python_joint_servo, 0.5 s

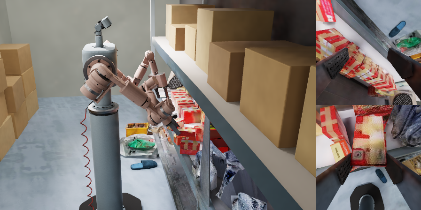R joints -41 93 18 -101 6 116 85, 437 -139 125, 62 -17 -77, -26 -97 0, 60. L joints 47 72 82 106 -19 -134 -40, 429 406 161, 29 -3 -96, -64 74 -21, 82. Camera 85 -1768 893, 13 93 -34, 99 -14 0
right.servo_j([-0.723, 1.628, 0.312, -1.768, 0.107, 2.033, 1.482])
right.gripper.move(0.060)
left.servo_j([0.812, 1.257, 1.425, 1.844, -0.335, -2.345, -0.697])
left.gripper.move(0.082)

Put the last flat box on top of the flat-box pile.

right.servo_j([-0.711, 1.560, 0.306, -1.726, 0.125, 1.991, 1.561])
right.gripper.move(0.019)
